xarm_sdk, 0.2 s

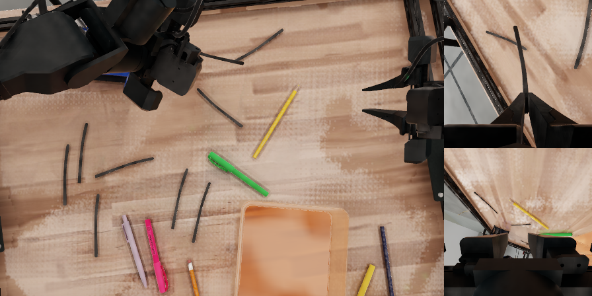R 124 -268 117, 24 75 -61, -94 3 -34, 30. L 241 24 125, 27 -51 -82, -65 53 -55, 3. Camera 5 -8 699, 11 -1 -99, -11 -99 0
right.set_servo_cartesian([123.9, -267.8, 117.0, -150.9, 45.3, -70.0])
right.set_gripper_position(315)
left.set_servo_cartesian([240.6, 24.1, 124.9, -146.2, -11.0, -136.7])
left.set_gripper_position(33)

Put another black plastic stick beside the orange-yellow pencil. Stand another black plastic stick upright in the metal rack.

right.set_servo_cartesian([124.0, -267.7, 117.2, -150.7, 45.3, -69.9])
left.set_servo_cartesian([246.3, 70.9, 175.7, -146.5, 9.0, -147.2])
left.set_gripper_position(0)
